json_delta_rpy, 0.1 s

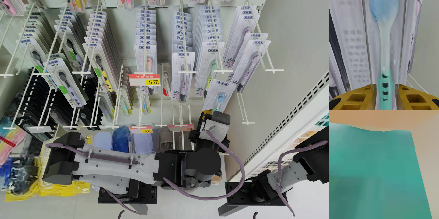R 270 -508 789, 83 -1 -56, -3 -100 -2, 94. L 149 -42 815, 96 -30 0, -30 -96 -2, 18. Camera -151 80 1371, 49 2 -87, 1 -100 -2

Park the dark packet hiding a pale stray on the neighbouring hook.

{"left": {"position": {"x": 2.1, "y": 0.0, "z": 0.0}, "grip": 0.00}}
